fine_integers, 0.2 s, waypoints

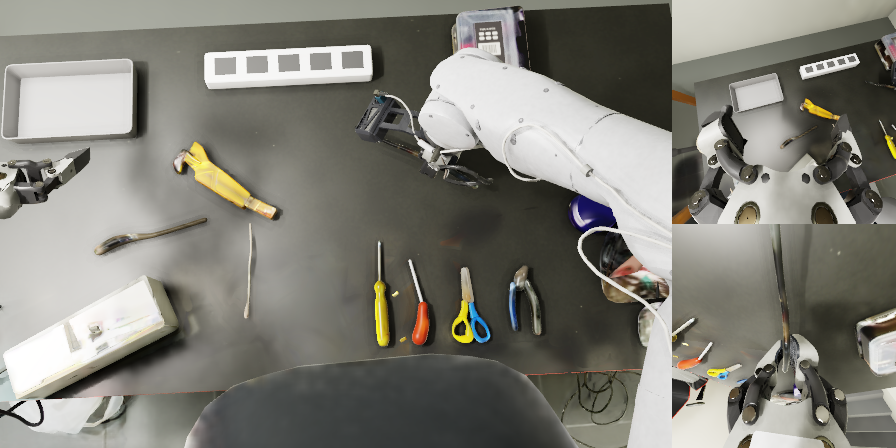R 479 -166 49, 0 0 -100, 85 -52 0, 9. L 456 342 294, 78 -23 -58, -26 -96 4, 121. Camera 199 5 969, 20 -1 -98, -6 -100 0
47933,-16603,4895,27384,15371,-66,948,45629,34236,29363,26448,-3282,13509,12060

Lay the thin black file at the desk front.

47854,-16551,4936,27418,15332,-85,0,45629,34236,29363,26448,-3282,13509,12060
